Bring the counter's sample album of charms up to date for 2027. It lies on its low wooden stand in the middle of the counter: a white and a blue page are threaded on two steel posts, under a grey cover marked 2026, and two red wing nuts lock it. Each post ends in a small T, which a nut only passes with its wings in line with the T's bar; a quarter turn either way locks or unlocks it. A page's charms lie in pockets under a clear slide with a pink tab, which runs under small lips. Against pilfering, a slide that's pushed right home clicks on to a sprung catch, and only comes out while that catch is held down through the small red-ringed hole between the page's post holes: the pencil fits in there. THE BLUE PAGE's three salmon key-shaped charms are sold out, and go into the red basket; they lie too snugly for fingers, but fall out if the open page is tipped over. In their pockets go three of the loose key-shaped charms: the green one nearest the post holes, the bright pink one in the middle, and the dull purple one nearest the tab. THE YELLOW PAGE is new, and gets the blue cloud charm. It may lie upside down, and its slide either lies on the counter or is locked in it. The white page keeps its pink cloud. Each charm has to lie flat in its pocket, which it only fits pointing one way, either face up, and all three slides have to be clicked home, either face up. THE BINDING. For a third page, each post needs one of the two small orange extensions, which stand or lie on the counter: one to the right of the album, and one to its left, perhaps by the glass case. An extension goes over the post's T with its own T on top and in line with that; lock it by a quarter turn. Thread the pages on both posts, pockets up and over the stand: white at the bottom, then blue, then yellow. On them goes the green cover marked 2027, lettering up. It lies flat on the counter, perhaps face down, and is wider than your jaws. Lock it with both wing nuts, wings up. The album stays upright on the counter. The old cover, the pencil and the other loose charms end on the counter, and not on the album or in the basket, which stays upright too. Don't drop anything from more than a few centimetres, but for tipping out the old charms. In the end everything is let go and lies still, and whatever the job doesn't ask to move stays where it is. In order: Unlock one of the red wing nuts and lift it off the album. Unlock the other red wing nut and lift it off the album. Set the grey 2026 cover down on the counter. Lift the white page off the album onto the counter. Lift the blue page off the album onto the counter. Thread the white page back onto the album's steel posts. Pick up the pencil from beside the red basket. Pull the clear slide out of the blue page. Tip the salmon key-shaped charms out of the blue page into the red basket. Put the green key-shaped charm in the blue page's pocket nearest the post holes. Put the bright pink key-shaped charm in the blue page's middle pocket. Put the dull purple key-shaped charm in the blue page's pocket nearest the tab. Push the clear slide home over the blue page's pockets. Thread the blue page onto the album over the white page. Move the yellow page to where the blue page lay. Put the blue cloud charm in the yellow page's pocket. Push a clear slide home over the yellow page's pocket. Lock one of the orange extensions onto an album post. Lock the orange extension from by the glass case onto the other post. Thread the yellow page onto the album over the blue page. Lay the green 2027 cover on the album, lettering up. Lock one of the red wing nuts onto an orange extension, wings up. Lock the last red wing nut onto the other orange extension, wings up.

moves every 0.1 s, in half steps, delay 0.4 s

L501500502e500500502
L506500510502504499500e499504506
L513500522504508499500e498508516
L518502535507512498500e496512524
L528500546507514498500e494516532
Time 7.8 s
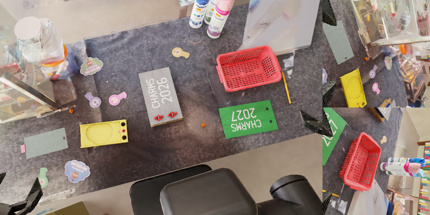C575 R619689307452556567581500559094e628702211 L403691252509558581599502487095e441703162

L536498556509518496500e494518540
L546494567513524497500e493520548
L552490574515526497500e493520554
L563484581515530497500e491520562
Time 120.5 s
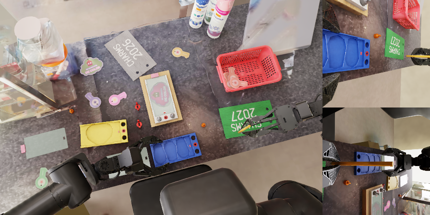C575 R574711284415548479476500597006e654667216 L510726267581552526531498405069e400657196

L376492476486462525500
L374494478484462525500
L374494476480464524500
L371494479480464524500
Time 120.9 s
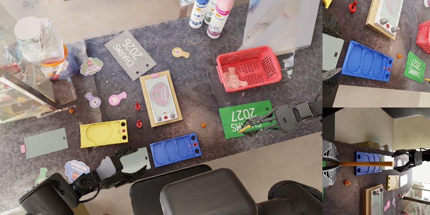C575 R574711284415548479476500597006e654667216 L486723262561569538555497417059e403641174

L369494481480462524500
L369496481478462521500
L369496481477464519500
L369498479474464514500
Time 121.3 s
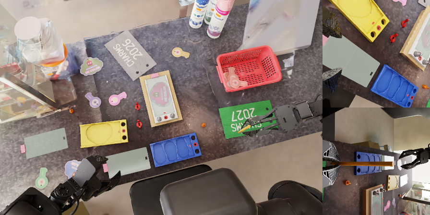C575 R574711284415548479476500597006e654667216 L460723255538584539576496435059e410632161

L369498479474462512500
L371500479472462512500
L374502476471462509500
L387504481476466506500
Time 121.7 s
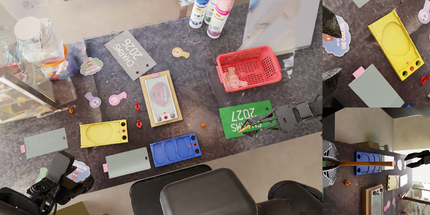C575 R574711284415548479476500597006e654667216 L434724249516594529591498459059e410630160

L401506482478470505500
L431506487483478502500
L454504495489484502500e491494531
L476502498496492501500e499486514
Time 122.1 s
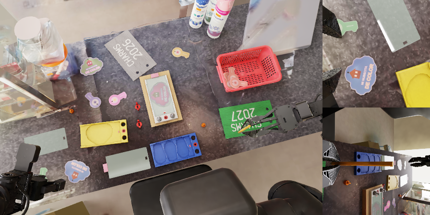C575 R574711284415548479476500597006e654667216 L408724243503599511599499485059e406632169

L489502495
hold
L497498503
L497498503
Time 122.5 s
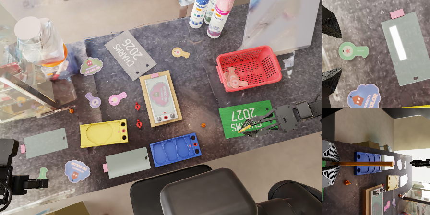C575 R574711284415548479476500597006e654667216 L396725240500600501600500500059e403633176

hold
hold
hold
L498524501
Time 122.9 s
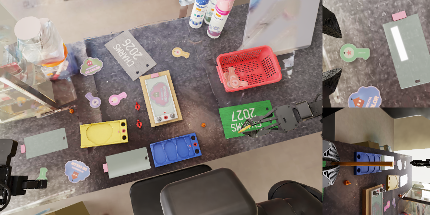C575 R574711284415548479476500597006e654667216 L395725240500600500600500500059e403633177

L498548501
L503552497
L503542495
L503530497
L503524497e500492508
L500514500e501490506
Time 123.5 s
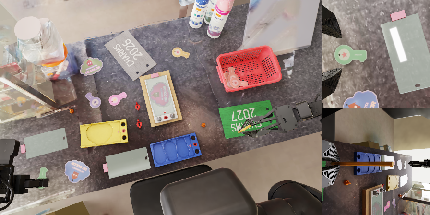C575 R574711284415548479476500597006e654667216 L394730241500600501600500500059e402633177

L499504496
hold
hold
L500500500500502500479
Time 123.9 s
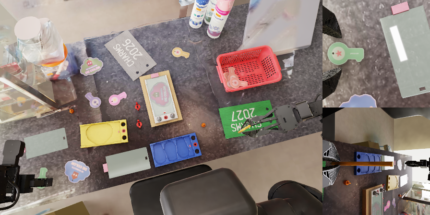C575 R574711284415548479476500597006e654667216 L395736241500600501600500500059e402634178

L500500500500502500479
L500500500500500500484
L500500498500500502493
L500498498500500502494
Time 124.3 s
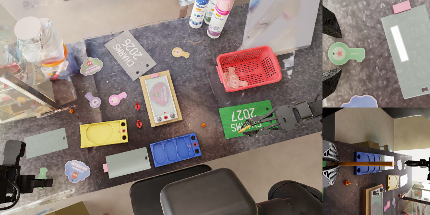C575 R574711284415548479476500597006e654667216 L395737240500600500600500500056e402633179

L500500498500500500494
L500500498500500500504
hold
hold
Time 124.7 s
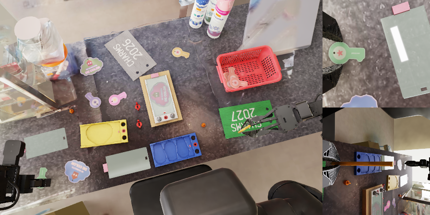C575 R574711284415548479476500597006e654667216 L395736240500600500600500500044e402633179

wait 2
L502476500
L503452503
L520452519504500501500
L540464530506498501500
L574470543508494502500e499484514
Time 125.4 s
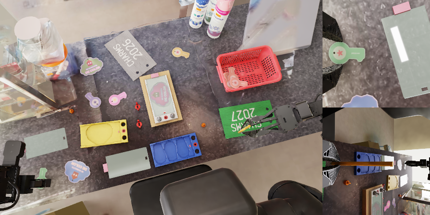C575 R574711284415548479476500597006e654667216 L395735240500600500600500500044e402633178

L598474553510492502500e499482522
L609482549507494504500
L616486549508494502500
L622490548506494499500
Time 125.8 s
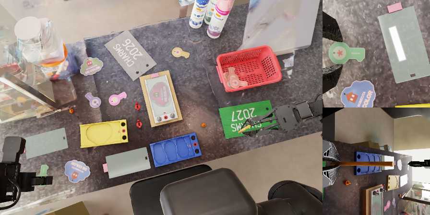C575 R574711284415548479476500597006e654667216 L402727244499600503600501502044e402631179

L623492546506494499500
L630496542505496497500
L633496538505496497500
L641496536503494495500
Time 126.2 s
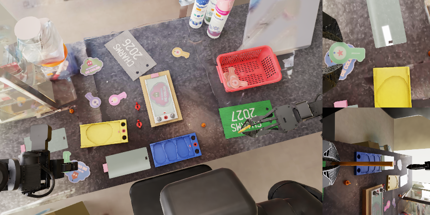C575 R574711284415548479476500597006e654667216 L424722256496599509599503510044e401634185

L640490534503496497500
L641490530502492500500e510466638
L656492526500492502500e525460667
L660494518500494502500e547454686
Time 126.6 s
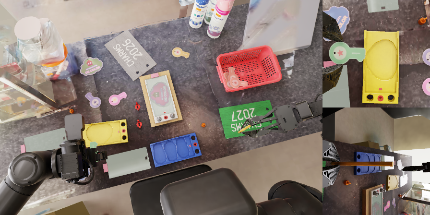C575 R574711284415548479476500597006e654667216 L448722263495599511599503516044e399656197

L650496510497496503500e569458681
L633500503496496501500
L630504501494496499500
L629510494490496498500e610486621
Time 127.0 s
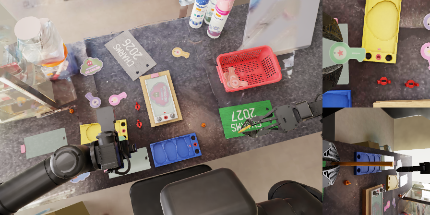C575 R574711284415548479476500597006e654667216 L475721269498599510597500523044e403656220

L627514494490494498500e619486605
L603516498494494499500
L587518496494496499500
L552526496
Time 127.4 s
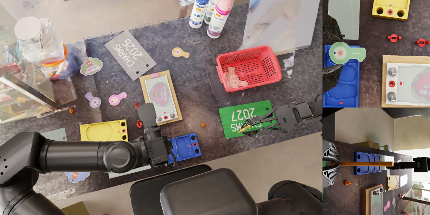C575 R574711284415548479476500597006e654667216 L504721269498600506596500528044e420652251

L525530498
L506520499e505498503
L502506500e501492502
hold
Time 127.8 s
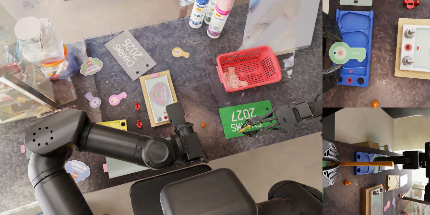C575 R574711284415548479476500597006e654667216 L524725268499600501595501532044e439652265

hold
hold
hold
L504518501499496498500
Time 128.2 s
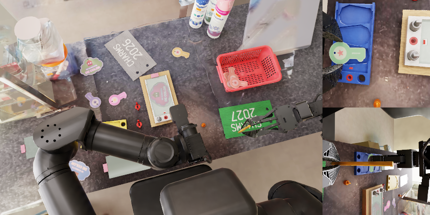C575 R574711284415548479476500597006e654667216 L525728268499600500595501532044e442653267

L506534501499490496500
L502534499499492498500
L499524496
L500512500
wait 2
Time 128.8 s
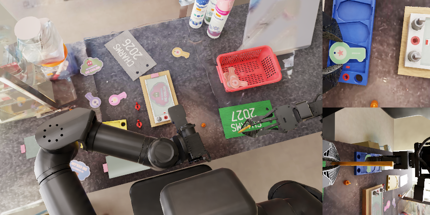C575 R574711284415548479476500597006e654667216 L526732268501600500593499536044e442655267

hold
hold
L500500500502500500514
L500500500502500500507
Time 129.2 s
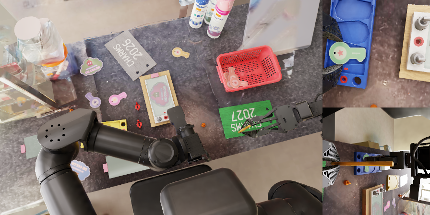C575 R574711284415548479476500597006e654667216 L526734268501600500593499536044e442656266

hold
hold
hold
hold
hold
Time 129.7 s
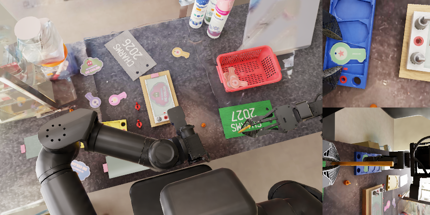C575 R574711284415548479476500597006e654667216 L526734268501600500593499537051e442656266

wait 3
L498472500
L498446501
L480424522500512498507
L460414536500524500507
L433422564502536499505
L415436578502548499500
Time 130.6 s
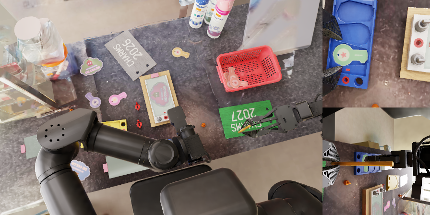C575 R574711284415548479476500597006e654667216 L526731268500600500593500536051e441654266

L394460590502550500500e441484457
L389476594502554499500
L383488593500558498500
L380494594500560500500
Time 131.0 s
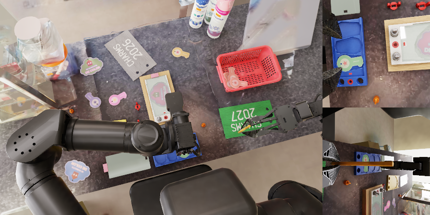C575 R574711284415548479476500597006e654667216 L516716274500600499599500512057e432647261

L376498597500562500500e522464518
L374504597500564500500e542472531
L368510610503550503500e544402521
L411510561498540501500e535384507
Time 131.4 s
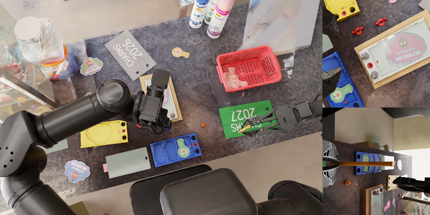C575 R574711284415548479476500597006e654667216 L496712290500600500596500473057e425645256

L387508567497556505500e512410493
L365528574494562507500e498424483
L350544583494568509500e491436479
L356540578494566509500e491448479
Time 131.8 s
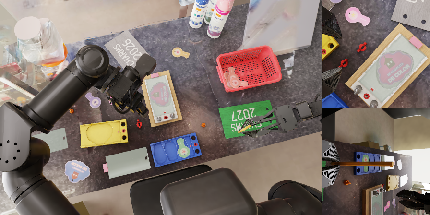C575 R574711284415548479476500597006e654667216 L481714305503600502582499443057e429639259

L365534566491564510500e490460481
L391518542489556510500e491470486
L418506515487544509500e495478488
L447500497490528508500e496486493
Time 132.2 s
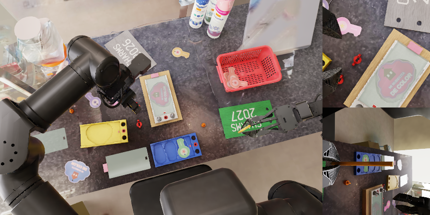C575 R574711284415548479476500597006e654667216 L473722313504600505574501432057e430632259

L479500493495508505500
L497500497
hold
hold
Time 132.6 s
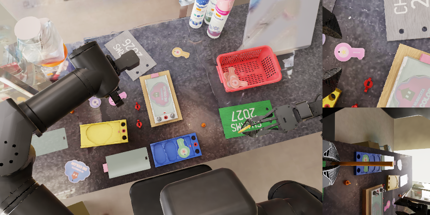C575 R574711284415548479476500597006e654667216 L459725320501600501555501416057e429628257

hold
hold
hold
hold
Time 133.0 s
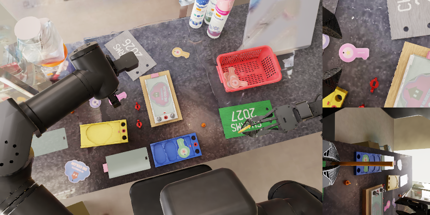C575 R574711284415548479476500597006e654667216 L458725319500600500553500415057e429628257

L500524500
L498546501
L500552498
L500544498
L502532499
L502524499
L502512500
L502504500
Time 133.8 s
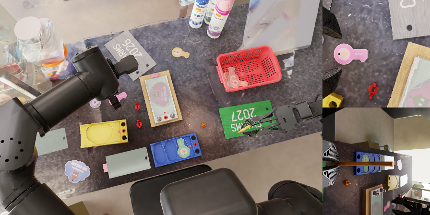C575 R574711284415548479476500597006e654667216 L457733320500600500553500415057e429631258

hold
hold
L502502500500500498481
L502502500500500498481
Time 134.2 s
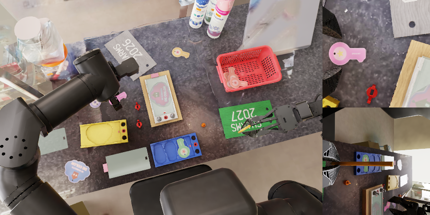C575 R574711284415548479476500597006e654667216 L457736319500600500553500415057e429634259

L500502500500500500485
L501502496500500500493
L501502496500500500494
L501502496500500500494
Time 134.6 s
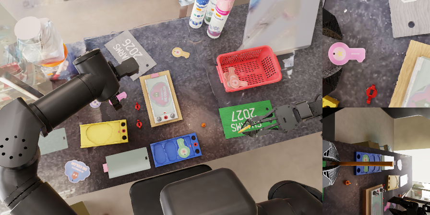C575 R574711284415548479476500597006e654667216 L457736320500600500553500415049e429634259

L501502496498500500494
L501502496498500500504
hold
hold
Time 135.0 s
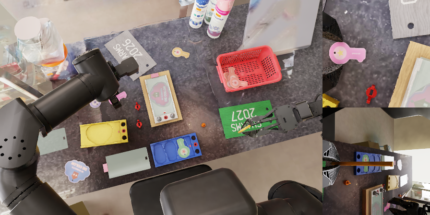C575 R574711284415548479476500597006e654667216 L457736320500600501553500415044e429634258

hold
L500476498
L500450498
L516416492502514500500
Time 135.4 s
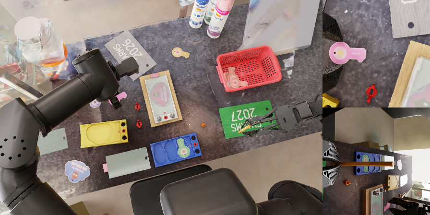C575 R574711284415548479476500597006e654667216 L457736320501600500554500416044e429633258

L529400480502528500500
L547398466502544500500
L557406452502554500500
L568438440502564500500
L573464437502570500500
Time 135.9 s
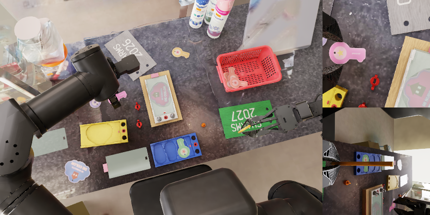C575 R574711284415548479476500597006e654667216 L460724317501600499548499412044e428626256

L577484430500572500500
L577488430502572500500
L577496428500572500500
L577502430500572500500
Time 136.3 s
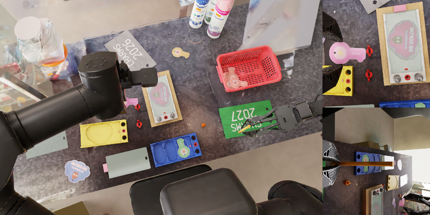C575 R574711284415548479476500597006e654667216 L473709307500600500508500400044e428613249

L579508431500570500500
L579512429500572502500
L579532431500570502500
L576550432498568500500
